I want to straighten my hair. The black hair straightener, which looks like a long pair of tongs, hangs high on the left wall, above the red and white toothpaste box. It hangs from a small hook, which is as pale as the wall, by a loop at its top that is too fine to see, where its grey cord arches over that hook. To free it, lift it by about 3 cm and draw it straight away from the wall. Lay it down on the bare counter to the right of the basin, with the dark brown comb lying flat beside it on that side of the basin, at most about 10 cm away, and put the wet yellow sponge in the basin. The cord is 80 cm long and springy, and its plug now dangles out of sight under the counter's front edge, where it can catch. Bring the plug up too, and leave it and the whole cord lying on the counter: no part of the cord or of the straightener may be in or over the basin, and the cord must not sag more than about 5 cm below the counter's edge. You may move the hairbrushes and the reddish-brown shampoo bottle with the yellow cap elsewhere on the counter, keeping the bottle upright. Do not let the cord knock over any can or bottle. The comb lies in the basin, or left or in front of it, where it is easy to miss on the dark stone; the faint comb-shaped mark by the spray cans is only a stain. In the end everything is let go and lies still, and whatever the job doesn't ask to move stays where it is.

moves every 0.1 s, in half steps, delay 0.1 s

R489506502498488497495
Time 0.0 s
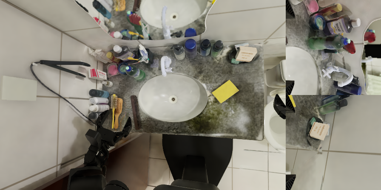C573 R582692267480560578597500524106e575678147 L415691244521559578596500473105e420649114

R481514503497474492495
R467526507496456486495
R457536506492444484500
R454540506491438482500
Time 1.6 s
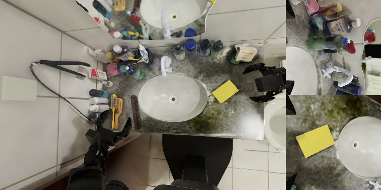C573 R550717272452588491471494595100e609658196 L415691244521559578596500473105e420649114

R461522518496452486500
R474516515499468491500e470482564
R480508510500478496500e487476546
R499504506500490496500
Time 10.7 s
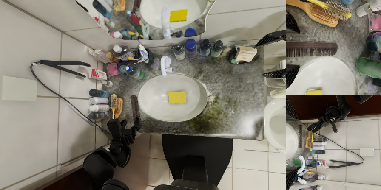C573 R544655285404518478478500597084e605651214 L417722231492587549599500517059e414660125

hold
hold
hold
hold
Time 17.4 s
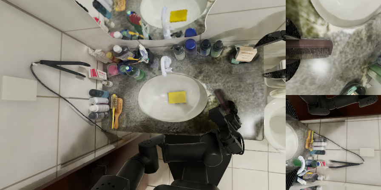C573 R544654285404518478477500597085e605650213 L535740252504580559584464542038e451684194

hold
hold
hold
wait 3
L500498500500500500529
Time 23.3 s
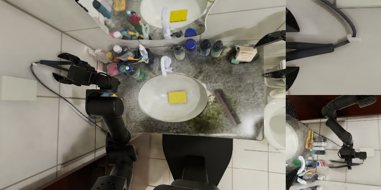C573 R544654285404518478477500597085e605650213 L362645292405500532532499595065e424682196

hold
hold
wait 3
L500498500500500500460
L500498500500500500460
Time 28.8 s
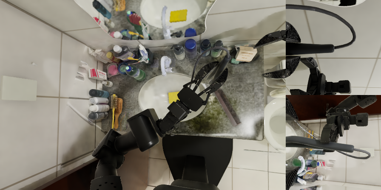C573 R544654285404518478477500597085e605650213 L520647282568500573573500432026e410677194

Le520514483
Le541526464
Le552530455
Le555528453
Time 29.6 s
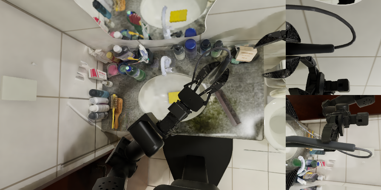C573 R544654285404518478477500597085e605650213 L521646282569499573573501431026e423684184

L494506502
L494506502
L495506503
L497504502
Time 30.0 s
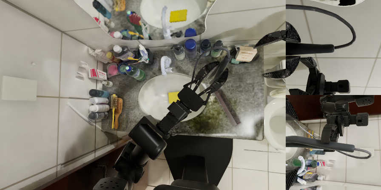C573 R544654285404518478477500597085e605650213 L520646282568499573573500432026e430686179

hold
hold
hold
hold
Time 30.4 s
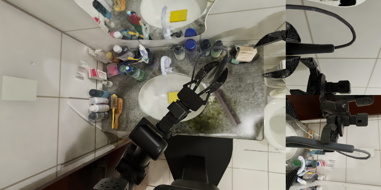C573 R544654285404518478477500597085e605650213 L520647282568500573573500432026e432686178

hold
hold
hold
R482502497500496500476
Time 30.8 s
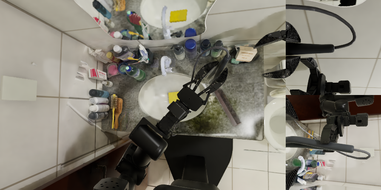C573 R544654285404518478477500597085e604651214 L520647282568500573573500432026e432686177

R463506495500492500476
R431510489498484501480
R412514485498480501492e471500533
R409514480500484500500e479498523
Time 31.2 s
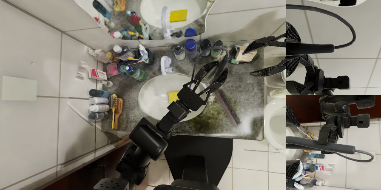C573 R535656284406517471471500596062e601652216 L520647282568500573573500432026e432686177

R419516478501488497500
R435510477500492500500
R447510480
R467508486
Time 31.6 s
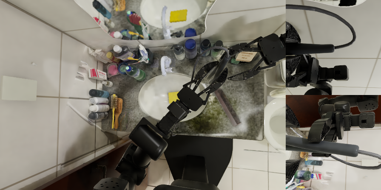C573 R520658280408518465464500593061e598652219 L520647282568500573573500432026e432686177

R478508488e509492496
R490504495e512490500
R498504497
hold
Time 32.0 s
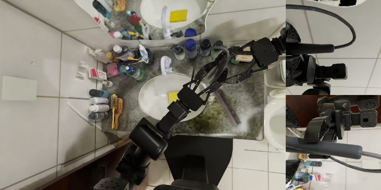C573 R516659278408517465464500593061e599652219 L520647282568500573573500432026e432686177

hold
hold
R500502500500500500460
R500502500500500500460
R500500500500500500460
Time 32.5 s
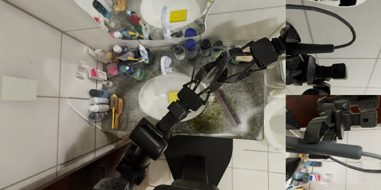C573 R516659278408517465464500593043e599652219 L520647282568500573573500432026e432686177

R499500498500500500467
R499500498500500500467
R499500498500500500467
hold
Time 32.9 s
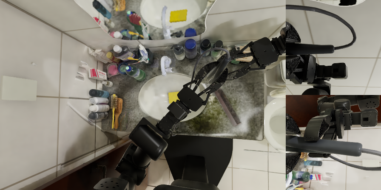C573 R516659279408518465465500593034e599652218 L520647282569500573573500431025e432686177

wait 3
L498500501500500500535
R501500497 L497500499500500500535
L487500487500498500532
L477502472500498500515e449492483
R519492504 L457504452502498499505e421484455
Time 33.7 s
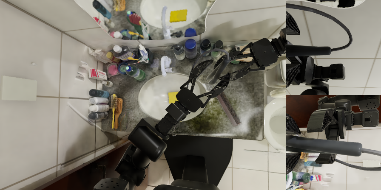C573 R516659278408518465464500593034e599652218 L518645280568499574574500432057e430685175

R538486507e520476501 L444504439503498498500
R566476507e534466494 L446506438501498497500
R584470505 L452508443499498498500
R584462486502506499490 L467508459
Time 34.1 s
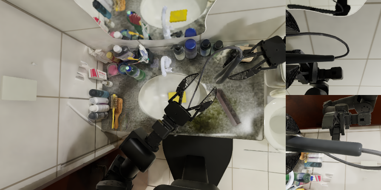C573 R525656278408517464464501593034e604648216 L508644270566495575575500434060e417681163

R577454467503510501490 L481510474500500500500
R569454448502510499490 L492508488e475486487
R563458443499510498490 L500510493e482492502
R555462445499508498490 L502508496
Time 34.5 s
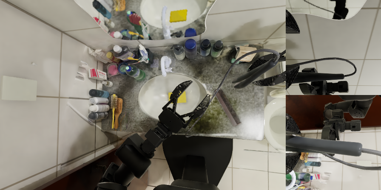C573 R540647271406517470469500595034e615641206 L504644266565494576576500435060e412678156

R550468451500508500490 L503506498
R534478464 L503506498
R524488478501504497490e523462469 L503506498
R508494490e512476485 L502504499
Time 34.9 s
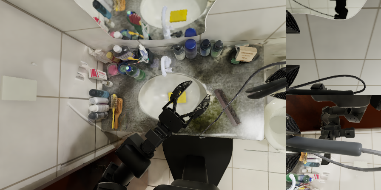C573 R549641263405517474474500596034e623633195 L504645266565494576576500435060e411677156

R503498498 L502504499
hold
hold
hold
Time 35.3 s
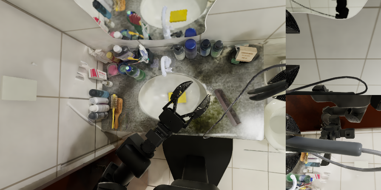C573 R549641262405518474474501597034e624630193 L504645265565494575575500434060e411677156

hold
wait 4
L500504500e502500499
L500516500497502502500e505500492
L500534500496506505500e510498482
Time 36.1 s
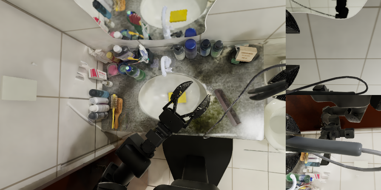C573 R549641262405518475474500597034e624630193 L504646265566495575575500434060e411677156

L497550499494508506500e517498470
L495570496491510508500e520496461
L494586490489512509500e523492454
L488604481486514511500e527488449
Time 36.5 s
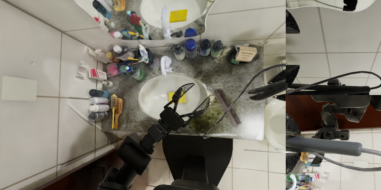C573 R549641262405518475474500597034e624630193 L505657264572501569569501428060e414677150

L484620468481516512500e529486446
L480630454478518514500e531482442
L476638437476522515500e531478442
L472640420473522513500e533474443
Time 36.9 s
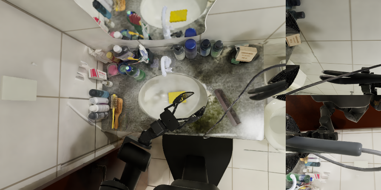C573 R549641262405518475474500597034e624630193 L503681255581516556557498418060e419673139

L467640405470522512500e533472443
L466630391467522512500e530470447
L466616384468522509500e529470453
L468598383469520508500e527470457
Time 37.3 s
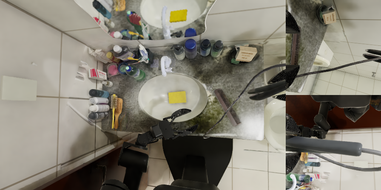C573 R549641262405518475474500597034e624630193 L498707234588533535542484411060e425668129

L469582392471516507500e524472463
L473560406474514505500e519476471
L480542428481510503500e515482479
L487524458489504502500e510488486
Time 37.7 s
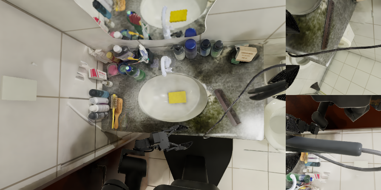C573 R549641262405518475474500597034e624630193 L492722213589542517531469410060e429663123

L495510484e506494494
hold
hold
hold
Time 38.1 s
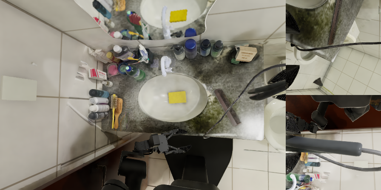C573 R549641262405518475474500597034e624630193 L491724209589543514530466411060e430662121

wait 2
L514506500502500499487
L532514501502502499487
L557524504503502501489e477516520
L575530509504502500495e471522528
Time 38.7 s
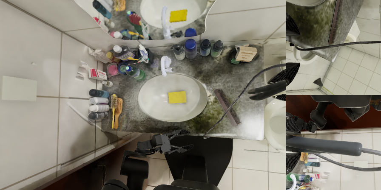C573 R549641262405518475474500597034e624630193 L495727209589543515531467411050e431663122

L577532501
L573530506
L558522508e487524532
L549516509e471520533
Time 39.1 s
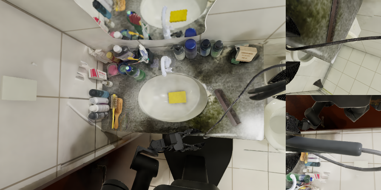C573 R549641262405518475474500597034e624630193 L509733211589542515530468410047e430668127

L528514503
L520506501
L508504502e480504513
L504500502e480502510
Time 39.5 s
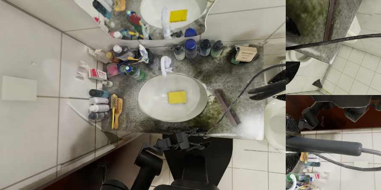C573 R549641262405518475474500597034e624630193 L514735211590542514529468410047e427670131

hold
hold
hold
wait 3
L500500500503500501460
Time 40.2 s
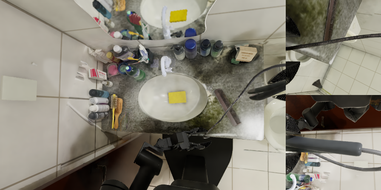C573 R549641262405518475474500597034e624630193 L515735211590542514529468410047e425671132

L500500500503500501460
L501502497500500500463
L501502497500500500482
L499502498500500500495
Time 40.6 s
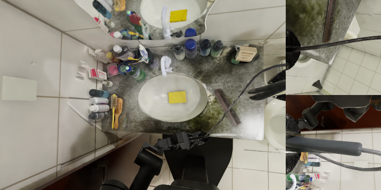C573 R549641262405518475474500597034e624630193 L515735212590542514529469409005e424671132

hold
hold
L497492485
L495482470
